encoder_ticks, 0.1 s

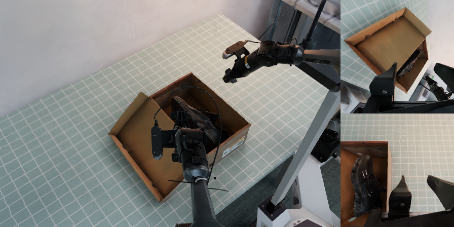R joints 26 85 -64 -16 44 32, 357 -174 171, 51 1 -86, 3 -100 1, 58. L joints -35 55 -49 5 49 -90, 237 172 223, 55 -27 -79, 65 -45 61, 92. Camera -192 521 1042, 49 -37 -79, -60 -80 0
2344,3009,1321,1870,2543,2416,58,1645,2670,1495,2106,2603,1020,92

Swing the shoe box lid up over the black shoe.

2350,3012,1318,1867,2545,2422,59,1690,2569,1582,2040,2552,963,94
